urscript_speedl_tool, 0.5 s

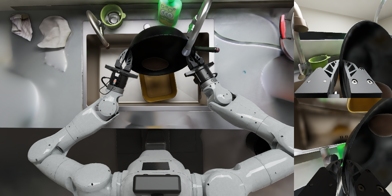R 159 990 211, -46 26 85, -87 -31 -38, 6. L -118 944 206, 33 1 94, 94 2 -33, 7. Camera 1243, -4 100 1, 100 4 0

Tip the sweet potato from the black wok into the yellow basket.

speedl(in_tool([-0.001, 0.001, -0.010, -0.02, -0.09, -0.04]), a=5) # right
rq_move(255) # right
speedl(in_tool([0.005, 0.008, -0.013, 0.00, 0.09, 0.04]), a=5) # left
rq_move(255) # left
